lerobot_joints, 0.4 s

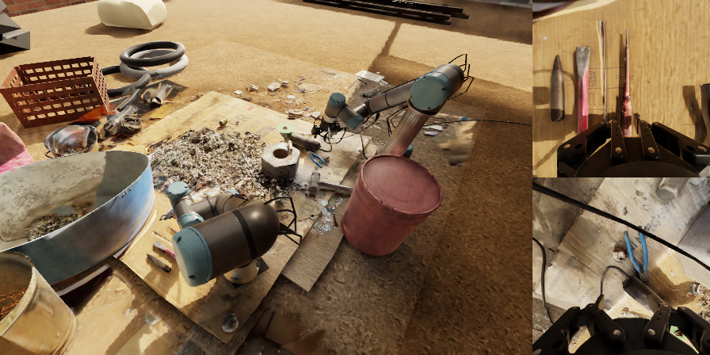R joints 98 -101 141 -148 -102 32, 376 -314 113, 32 -16 -93, 42 91 -1, 88. L joints 84 -122 159 -125 -91 153, 194 559 23, -3 -1 -100, 37 -93 0, 30. Camera -548 702 1042, 60 -41 -68, -56 -83 0
{"right_j1.pos": 98.3, "right_j2.pos": -100.7, "right_j3.pos": 141.4, "right_j4.pos": -148.2, "right_j5.pos": -101.8, "right_j6.pos": 31.7, "right_grip.pos": 100, "left_j1.pos": 83.8, "left_j2.pos": -121.5, "left_j3.pos": 158.8, "left_j4.pos": -125.4, "left_j5.pos": -91.1, "left_j6.pos": 152.7, "left_grip.pos": 35}

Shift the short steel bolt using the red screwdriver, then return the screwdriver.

{"right_j1.pos": 98.3, "right_j2.pos": -100.7, "right_j3.pos": 141.4, "right_j4.pos": -148.2, "right_j5.pos": -101.8, "right_j6.pos": 31.7, "right_grip.pos": 100, "left_j1.pos": 83.8, "left_j2.pos": -120.7, "left_j3.pos": 159.3, "left_j4.pos": -126.7, "left_j5.pos": -91.0, "left_j6.pos": 152.6, "left_grip.pos": 35}
